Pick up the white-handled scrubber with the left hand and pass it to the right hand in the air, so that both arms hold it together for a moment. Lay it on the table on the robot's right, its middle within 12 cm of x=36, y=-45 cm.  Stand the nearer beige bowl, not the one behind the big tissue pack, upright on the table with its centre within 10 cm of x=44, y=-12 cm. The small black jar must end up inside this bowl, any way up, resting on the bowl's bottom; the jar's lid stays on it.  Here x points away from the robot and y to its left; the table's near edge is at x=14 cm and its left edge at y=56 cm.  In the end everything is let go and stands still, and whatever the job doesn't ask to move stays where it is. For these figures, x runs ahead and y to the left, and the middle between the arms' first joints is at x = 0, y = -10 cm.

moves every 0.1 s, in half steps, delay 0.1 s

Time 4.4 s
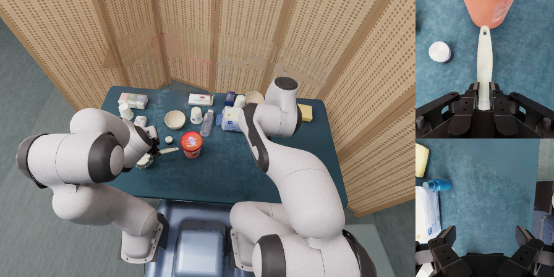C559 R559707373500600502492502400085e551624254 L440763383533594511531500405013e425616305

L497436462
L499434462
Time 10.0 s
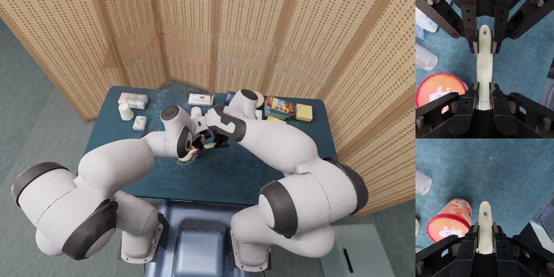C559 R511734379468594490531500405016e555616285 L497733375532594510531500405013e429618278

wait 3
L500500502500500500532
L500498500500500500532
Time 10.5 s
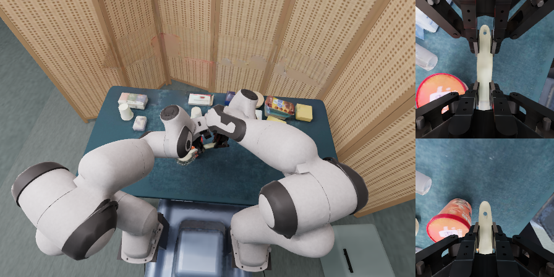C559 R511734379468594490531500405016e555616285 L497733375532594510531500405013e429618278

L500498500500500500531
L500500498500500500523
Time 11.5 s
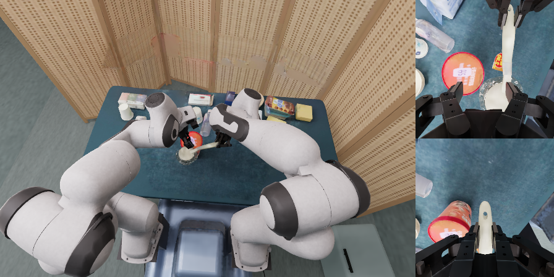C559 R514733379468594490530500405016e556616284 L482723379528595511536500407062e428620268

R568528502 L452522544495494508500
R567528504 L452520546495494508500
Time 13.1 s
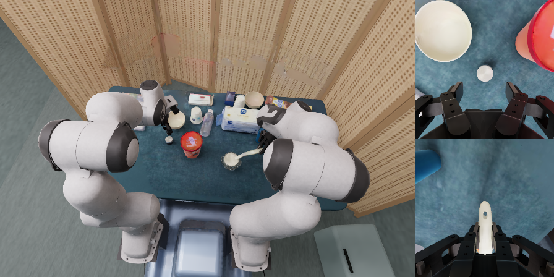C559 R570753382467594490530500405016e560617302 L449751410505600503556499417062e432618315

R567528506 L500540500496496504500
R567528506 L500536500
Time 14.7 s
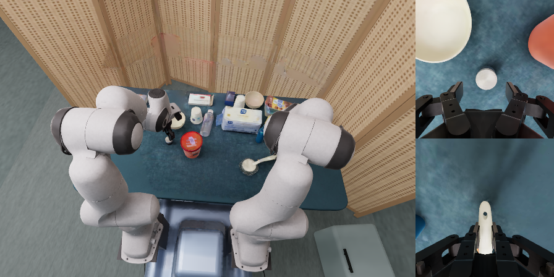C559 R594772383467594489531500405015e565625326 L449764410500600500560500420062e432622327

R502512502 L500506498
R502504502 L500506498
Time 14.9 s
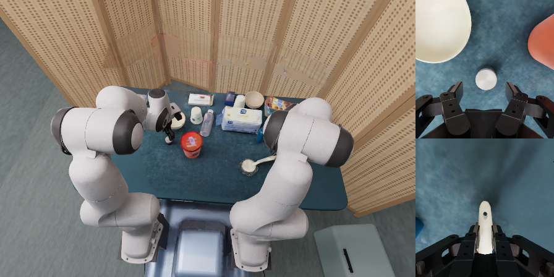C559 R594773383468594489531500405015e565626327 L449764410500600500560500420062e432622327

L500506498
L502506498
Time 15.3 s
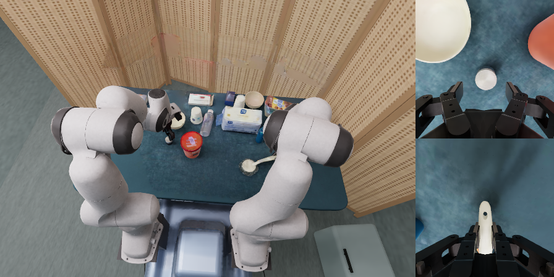C559 R594773383468594490531500405015e565626327 L449764410500600500560500420062e432622328

hold
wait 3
R502500500500500500530 L500518498
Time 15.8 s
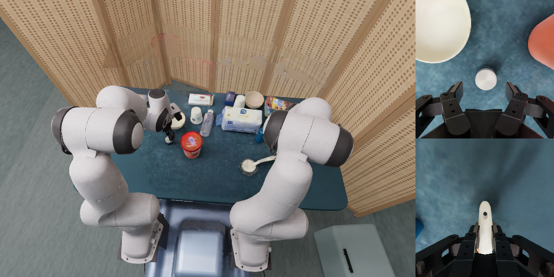C559 R594773383468594490531500405015e565626327 L449765410500600500560500420062e432622328

R502500500500500500530 L500536498
R500500500500500500529 L502542500
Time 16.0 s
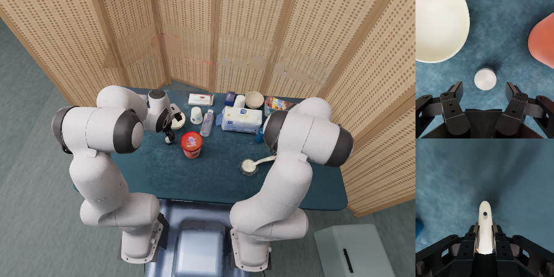C559 R594773383468594490531500405020e565626327 L449767410500600499560500420062e432623329

R500500500500500500520 L502534500
R508472503500500500511 L500520502
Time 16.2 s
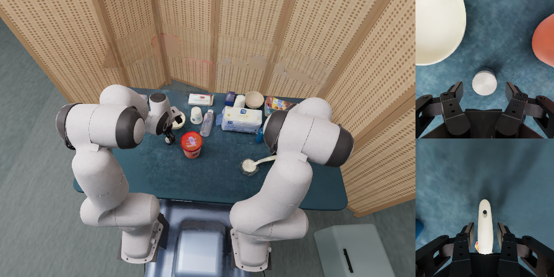C559 R594773383468594490531500405039e565626327 L449771409500600499560500420062e432625333

R519444506 L500518502
R518424504498500502540 L500518502
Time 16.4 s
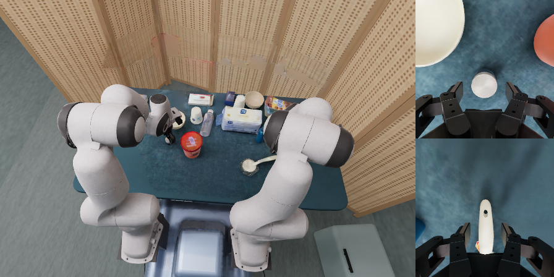C559 R595771384468594490531500405045e565625325 L449773409500600500560500420062e432625334

R512430499498500502540 L500516502
R506450497498498500537 L500514502
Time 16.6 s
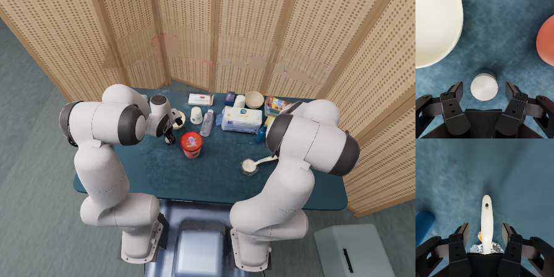C559 R597762384467594490530501405053e565623320 L449775409500600499560500420062e432626336

R504458500500498498527 L500514502
R504464498498500500518 L502516502
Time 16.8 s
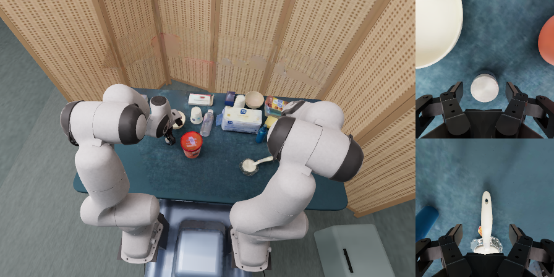C559 R598758385467594490531501405071e565621317 L449776409500600500560500420062e432627337

R504468498498500500509 L500514502
R502474498 L500508502500500500460
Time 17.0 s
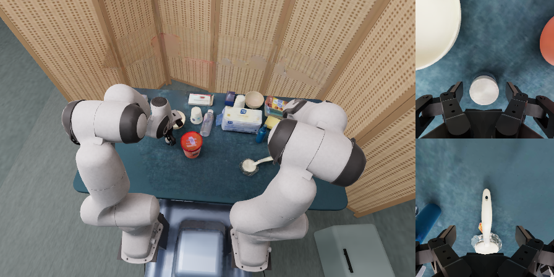C559 R598754385467594490531500405085e565620314 L449778409500600499560500420062e432628338

R500478498 L500504500500500500460
R498482496 L500500502500500500460
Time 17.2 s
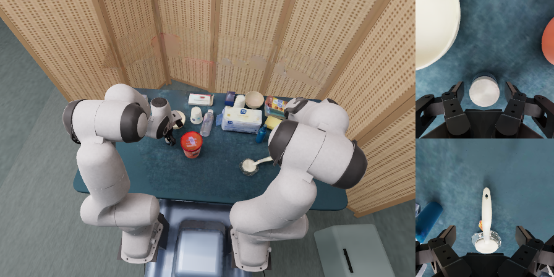C559 R598752385467594490531500405085e565620313 L449778409500600499560500420055e432628339

R500484498 L500502500500500500460
R502484498 L500502500500500500460
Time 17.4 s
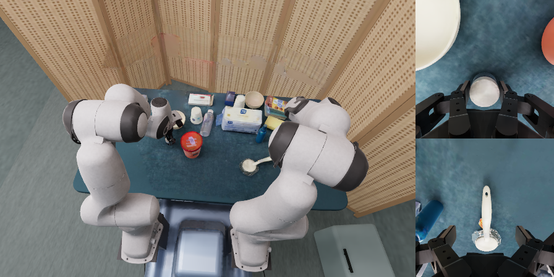C559 R598750385467594490531500405085e565620311 L449778409500600499560500420039e432628339

R502482498 L500502500500500500463
R500484496 L500502500500500500463
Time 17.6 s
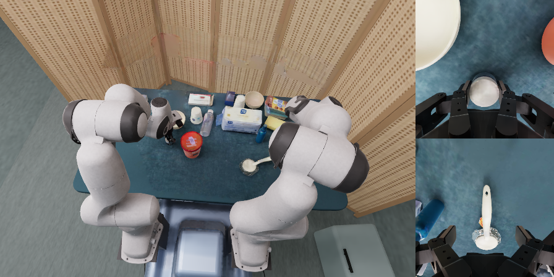C559 R598749385467594490531500405085e565619310 L449778409500600500560500420037e432628339

R500488496 L500502500500500500463
R500494498
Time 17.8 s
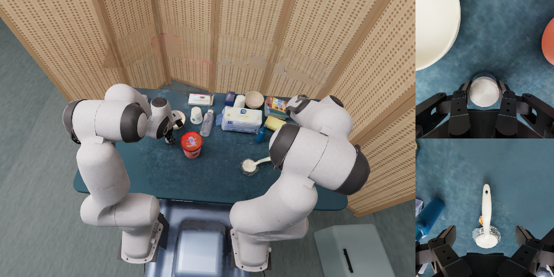C559 R598747385467594490531500405085e565619309 L449778409500600500560500420037e432628339

hold
hold
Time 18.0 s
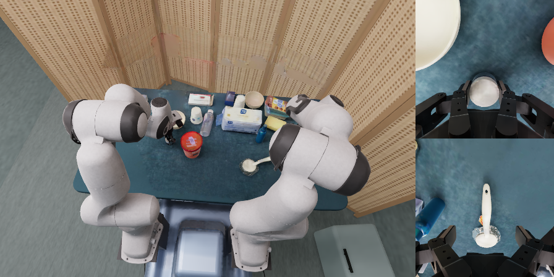C559 R598747385467594490531500405085e565619309 L449778409500600500560500420037e432628339

hold
L500478500
L500454500
L502424504500518500490
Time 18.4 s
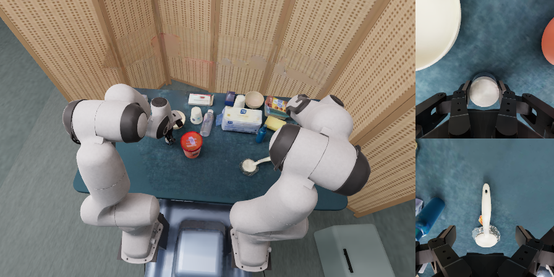C559 R598747385467594489531500405085e565619309 L449777410500600500560500420037e432627337

L503412506500534500490
L506428522500534498490
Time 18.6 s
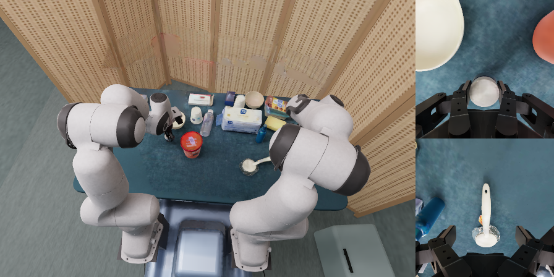C559 R598747385467594489531500405085e565619309 L449769411499600500552501415037e432624332

L507442538498532498490
L515462555498532498490
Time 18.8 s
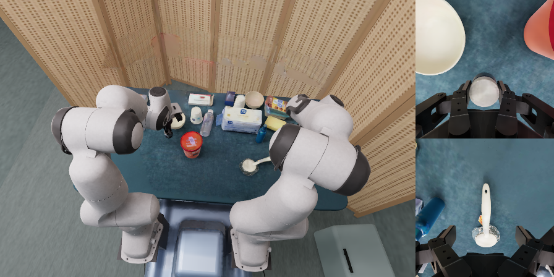C559 R598747385467594489531500405085e565619309 L450762413499600501541501409037e432622328

L517474563498532500490
L515490561500530500490
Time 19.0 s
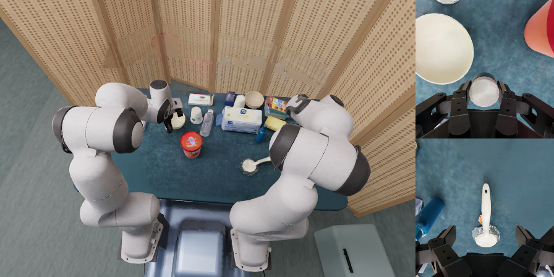C559 R598747385467594489531500405085e565619309 L451758419500600500530500405037e432623330

L511498555500526500490
L510496545500522500490
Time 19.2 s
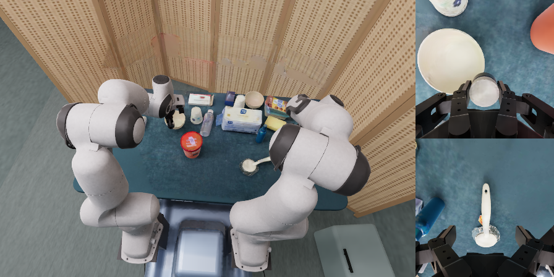C559 R598747385467594489531500405085e565619309 L452758425499600500520501402037e432625334

L509494539498520500490
L509494531498516500490
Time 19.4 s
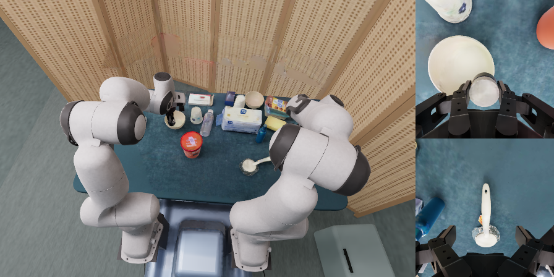C559 R598747385467594489531500405085e565619309 L453759429499600501514501401037e432627336

L507494530500514498490
L506496522500512498490
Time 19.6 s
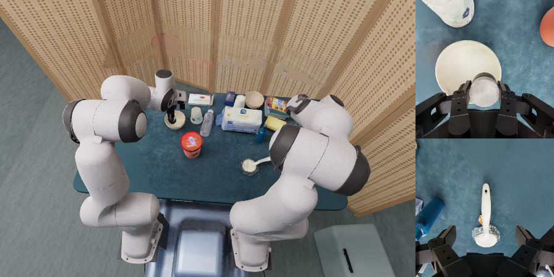C559 R598747385467594489531500405085e565619309 L454759433499600500506500400037e432628339

L506494518500508500490
L505494516498508500490
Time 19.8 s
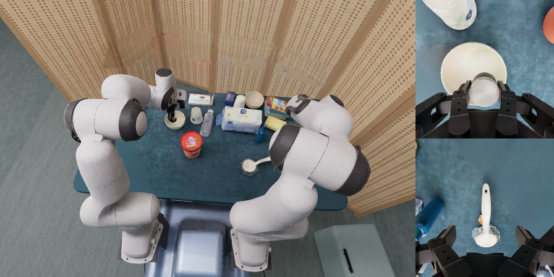C559 R598747385467594489531500405085e565619309 L454759436500600500503500400037e431629341

L505492516500508500490
L505494514500506500490
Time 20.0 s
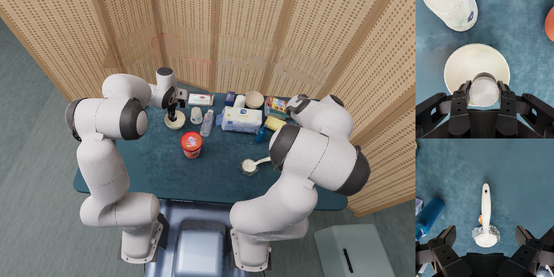C559 R598747385467594489531500405085e565619309 L455759437499600500500500400037e431630342

L503494512500506500490
L505494512500508500490
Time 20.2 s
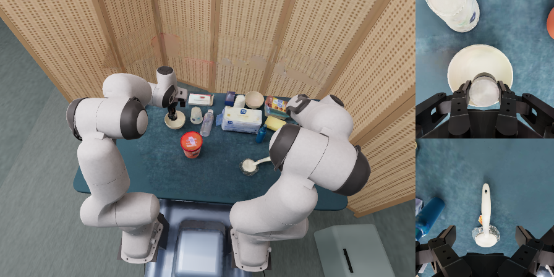C559 R598747385467594489531500405085e565619309 L455759438499600500498500400037e431631343

L505494514498508498490
L503494508
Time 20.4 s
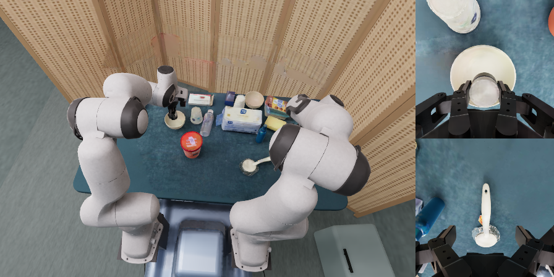C559 R598747385467594489531500405085e565619309 L455759440499600500495500400037e431631344

L502494504
L502492500
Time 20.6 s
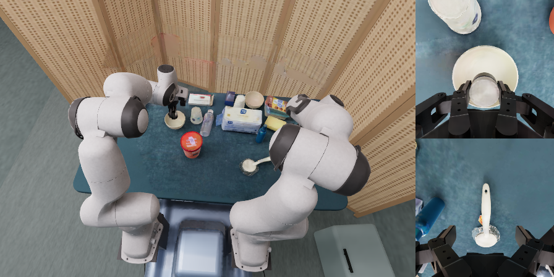C559 R598747385467594489531500405085e565619309 L455759441499600500494500400037e431632345

L504492498
L504492498
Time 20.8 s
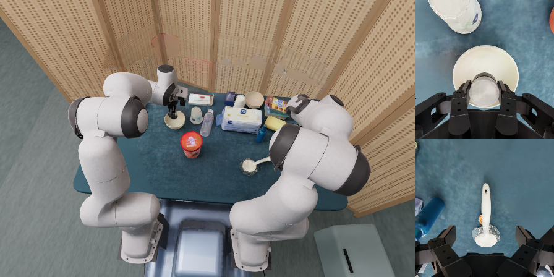C559 R598747385467594489531500405085e565619309 L455759441500600500494500400037e431632345

L502492498
L502492498
L502492498
L502492498
L502492498
L502494498
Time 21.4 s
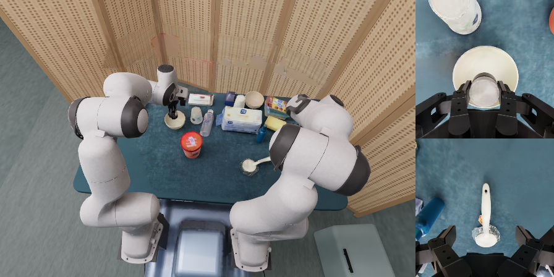C559 R598747385467594489531500405085e565619309 L456759441500600500494500400037e431632345

hold
hold
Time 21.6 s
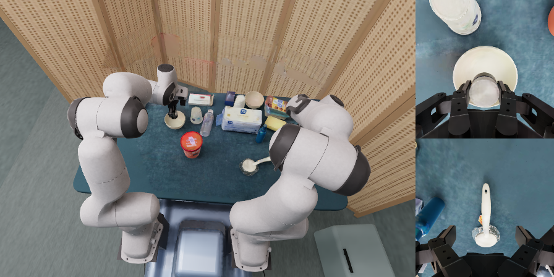C559 R598747385467594489531500405085e565619309 L456758441500600500494499400037e431632344

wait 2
L500522500
L500544500
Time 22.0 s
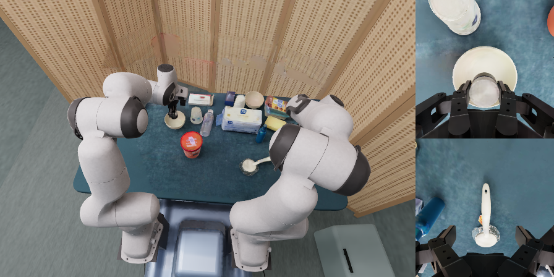C559 R598747385467594489531500405085e565619309 L456758440500600499494499400037e431632345

L500556502
L498548504
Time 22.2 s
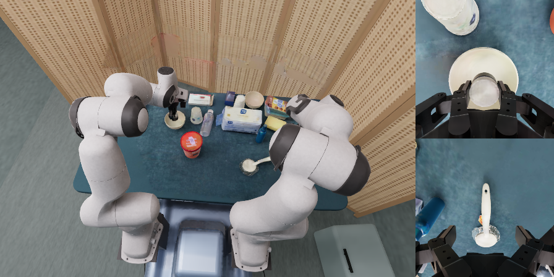C559 R598747385467594489531500405085e565619309 L456764440501600499494499400037e431633347

L500530504
L500526504
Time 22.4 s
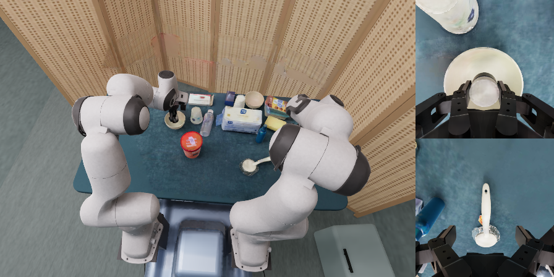C559 R598747385467594489531500405085e565619309 L456768440501600499494499400037e431635349

L500526504
L498524504
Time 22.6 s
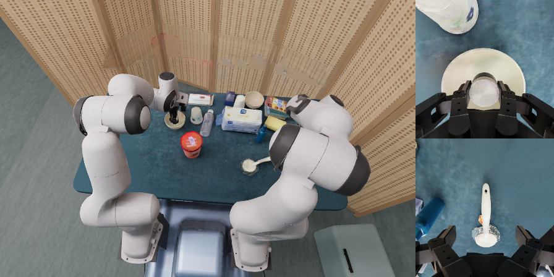C559 R598747385467594489531500405085e565619309 L456770440501600499494499400037e431636350

L498518502
L498516502
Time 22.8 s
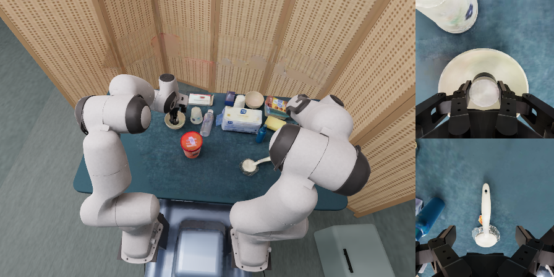C559 R598747385467594489531500405085e565619309 L456772440501600499494499400037e431637351

L500516502
L500518504
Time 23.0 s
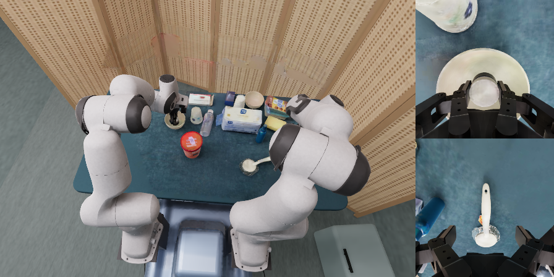C559 R598747385467594489531500405085e565619309 L456774440501600499494499400037e431638352

L500516504
L498516504
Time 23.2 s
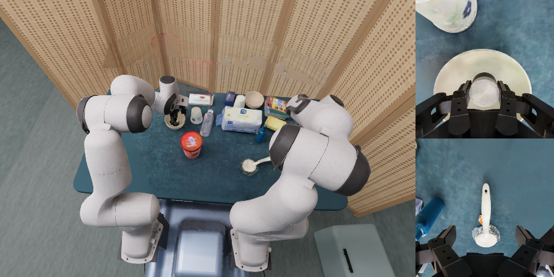C559 R598747385467594489531500405085e565619309 L456775440501600499494499400037e431639352

L498510502
L498506504
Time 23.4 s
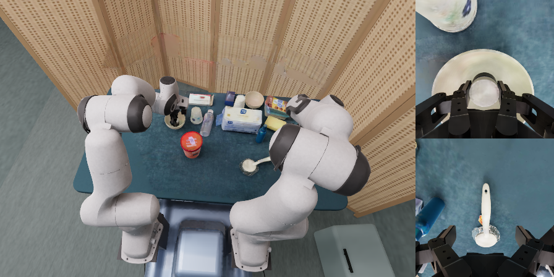C559 R598747385467594489531500405085e565619309 L456776440501600499494499400037e432639353

hold
hold
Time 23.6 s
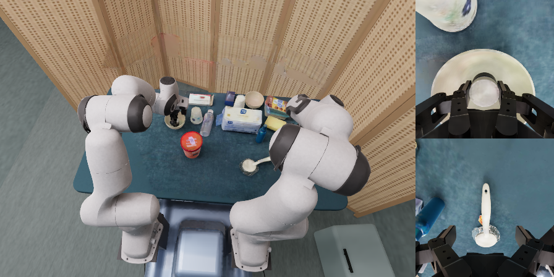C559 R598747385467594489531500405085e565619309 L456777440501600499494499400037e432640353

hold
hold
hold
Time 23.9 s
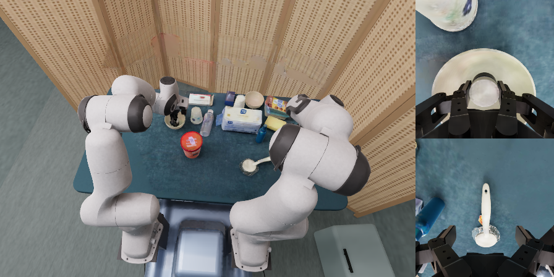C559 R598747385467594489531500405085e565619309 L456777440500600499494499400037e432640354

hold
hold
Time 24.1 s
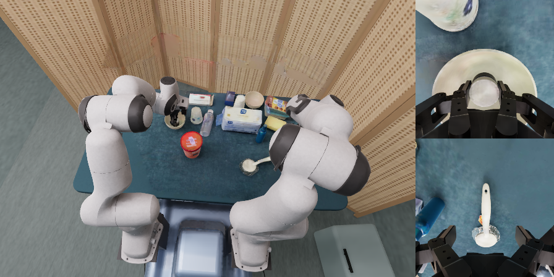C559 R598747385467594489531500405085e565619309 L456777440500600500494500400037e432640354

hold
L500500500500500500514
L500498500500500500510
